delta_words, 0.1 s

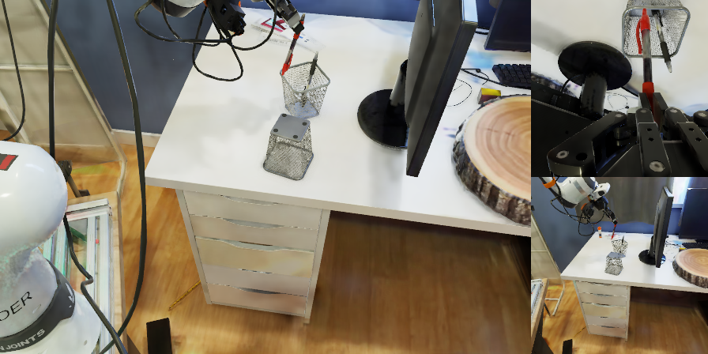R 62 483 804, 54 82 21, -40 3 92, 10. Camera 745, 0 77 64, 100 0 0

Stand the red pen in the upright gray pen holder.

R right 35 up 17 away 18 tipaway 8 cw 7 tipright 8 close 9
